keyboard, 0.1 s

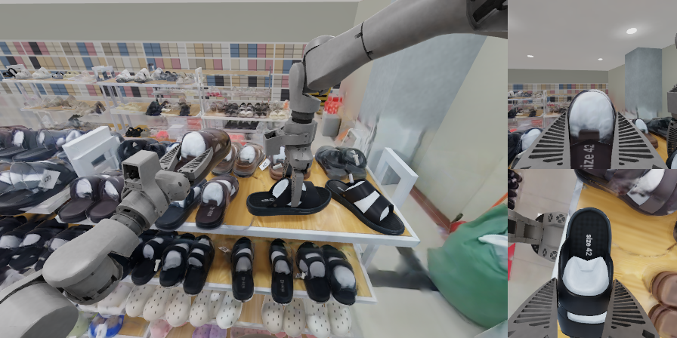R 116 419 508, -3 100 0, -16 0 99, 94. L -159 263 494, 26 -8 96, 96 0 -27, 79. Base. Camera 515, 0 55 84, 100 0 0

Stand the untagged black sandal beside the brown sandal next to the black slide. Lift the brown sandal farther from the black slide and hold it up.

R> a4 r1 w1 q3 x40 L> x40
